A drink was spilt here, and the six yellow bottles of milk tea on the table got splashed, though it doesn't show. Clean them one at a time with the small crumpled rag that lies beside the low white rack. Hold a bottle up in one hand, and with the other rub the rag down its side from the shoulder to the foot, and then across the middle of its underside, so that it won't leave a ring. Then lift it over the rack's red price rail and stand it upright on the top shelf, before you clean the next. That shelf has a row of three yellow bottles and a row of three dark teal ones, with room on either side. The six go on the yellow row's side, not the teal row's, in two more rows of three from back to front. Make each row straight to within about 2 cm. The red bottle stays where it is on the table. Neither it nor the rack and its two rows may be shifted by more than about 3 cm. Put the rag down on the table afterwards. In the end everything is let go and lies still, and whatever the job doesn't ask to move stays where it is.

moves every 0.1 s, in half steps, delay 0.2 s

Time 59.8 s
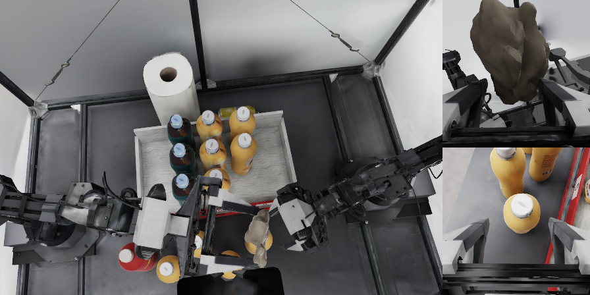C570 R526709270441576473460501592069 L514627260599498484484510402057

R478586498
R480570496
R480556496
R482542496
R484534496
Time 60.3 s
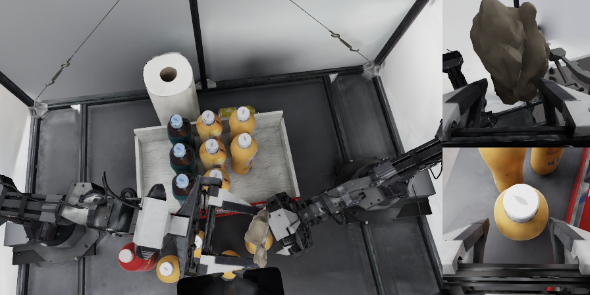C570 R522727269441576473460501592069 L514627260599498484484510402057

R492520497
R496508502
hold
hold
hold
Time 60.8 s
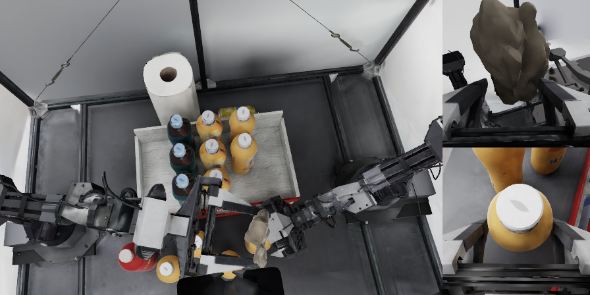C570 R520733268441576473460501591069 L514627260599498484484510402057

hold
R502498502500502500460
R500500502500502500460
R500498500500500500460
R502498500502500500460
R500498500502500500460
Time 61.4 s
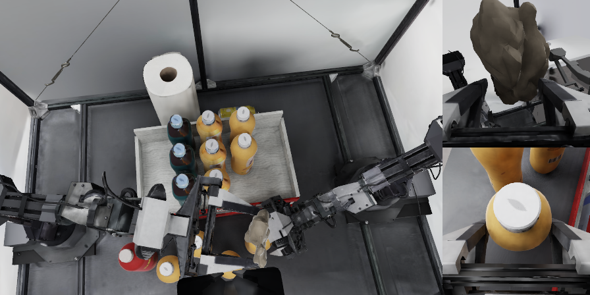C570 R520733268440576474461501592065 L514627260599498484484510402057

R500472500
R502448500
R511396489500510504490
R515350477495520508490
R524318462496522514490
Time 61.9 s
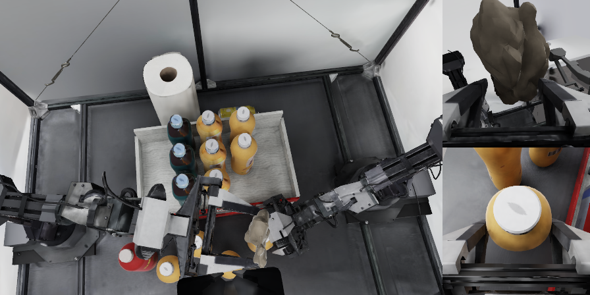C570 R522732269443579477462500593065 L514627260599498484484510402057

R535314460499526512490
R534312464499526512490
R531312471499526512490
R523308478497526512490
R520308484497526510490
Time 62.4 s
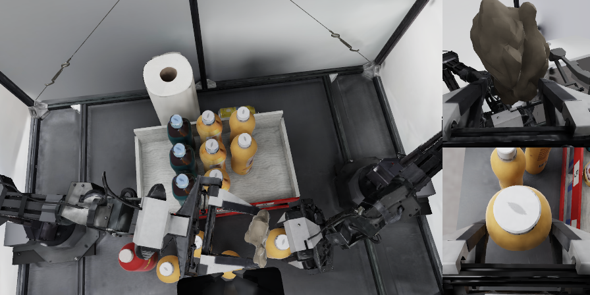C570 R529701263440579490482498598065 L514627260599498484484510402057

R513314487497524508490
R511318489497524508490
R507334493497522508490
R506352497495520508490
R506386501495516508490 L523502496498498498490
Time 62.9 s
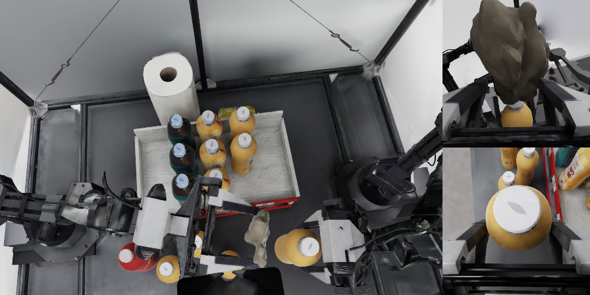C570 R533664259437578502499497600065 L514627260599498484484510402057

R504414502497512506490 L545502497497498494490
R502448502497508506490 L555506494499498494490
R500470502497504506490 L551504494499500494490
R500478502497502508490 L529498495
R500480502497502508490 L512498497
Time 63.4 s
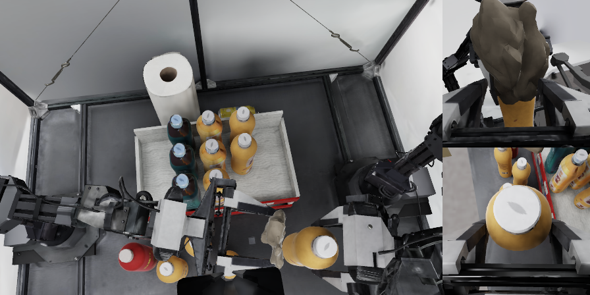C570 R534647258437577507507497600065 L520627260599495485485509401057

R500480502497502508490 L502496500
R500480504497502506490
R500484502
R500494500
hold
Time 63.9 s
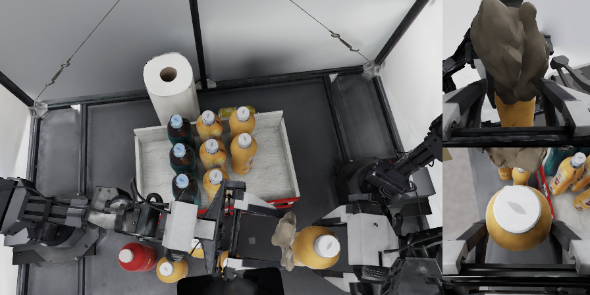C570 R534645258435576507508498600065 L523627259599493485485509401057

hold
hold
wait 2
L512500497
L527500497
L527508495
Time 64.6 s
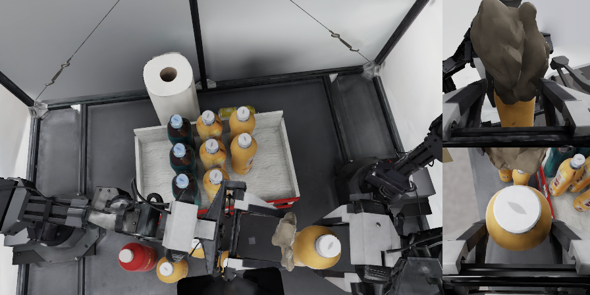C570 R534645258435576507508498600065 L523627259599493485485509402057

L521514496
L504522498
L496532502
L494552501
R498498504500502502490 L498572502
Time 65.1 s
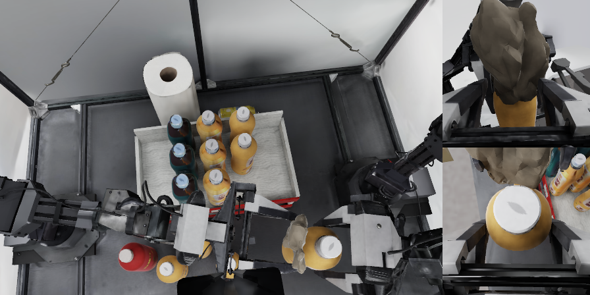C570 R534645258435576506507498600065 L527627258598491485485509402057

R498498504500500504490 L504590500501500508490
R498498504 L508600499501500508490
R498496504499500508490 L512610497501500510490
R497494508499502508490 L516614498503500510490
R497492512501502510490 L514614498503500510490
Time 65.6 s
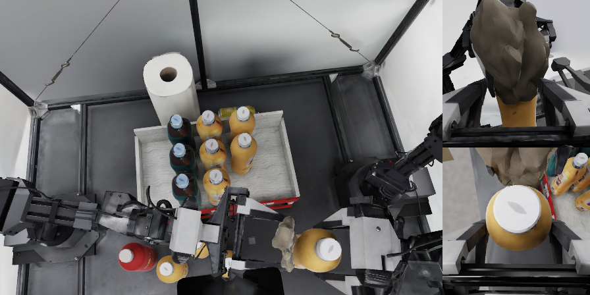C570 R535646257435576506507498600065 L525636259598488485486509401057

R498492514501502510490 L512610497501500508490
R501494512501502510490 L508604497501500508490
R501494510499502510490 L504598496499502506490
R503498508501502508490 L502596496499502506490
R503496508501500508490 L502596498
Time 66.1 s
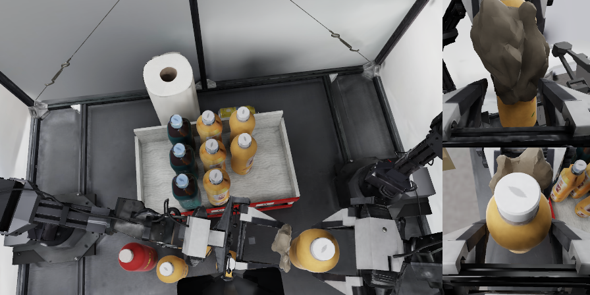C570 R534645257431572507508498600065 L526655258598491485486509401057

R505498509501500506490 L506600499
R505498507501500506490 L506602501
R506498505 L502610498
R508500505500498504490 L498614500
R508502503500498504490 L496616500
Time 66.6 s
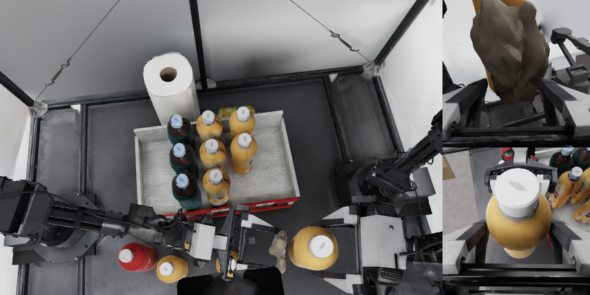C570 R533644258427568508509498600065 L527673258598492484485509402057

R508502503 L496622502
R506500501 L520596502505498513490
R504502498500500502490 L544570501507498523490
L554540502507498525490
R500502498502500504490 L552514502506498521490
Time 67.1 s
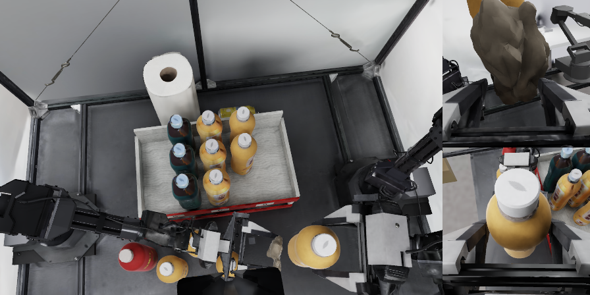C570 R534644258425566507508499600065 L530695258599496484485510402057

L532490502505498513490
L514474500
L504466498
L500466498
L494468481498504498490
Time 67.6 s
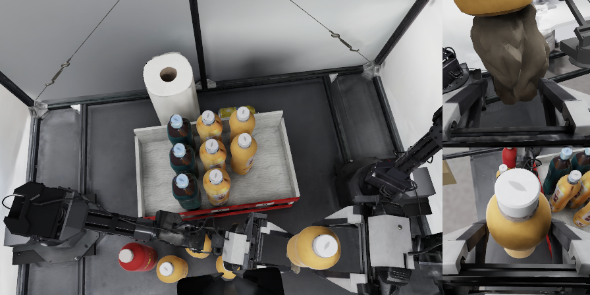C570 R534645258424565507508498600065 L538698258599508486485512402057

L492474465498508496490
L488478446498510496490
L487480434500512496490
L486480426498514498490
L486484430498512498490
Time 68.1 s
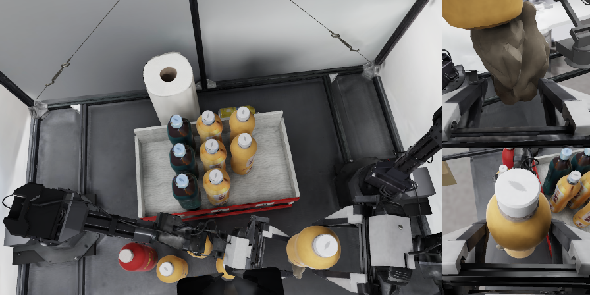C570 R534645258424564507508498600065 L538696254598509483482512402057

L487492434498512498490
L488498430500512500490
L490506428500512500490
L489510432500512500490
L490512443500510500490
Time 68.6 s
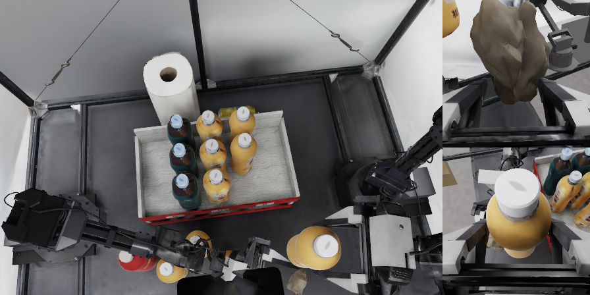C570 R534645258424564507508499600065 L536695241597508475475512404057

L491510451500510498490
L494500467498506498490
L494498481
L495492489
L495494491
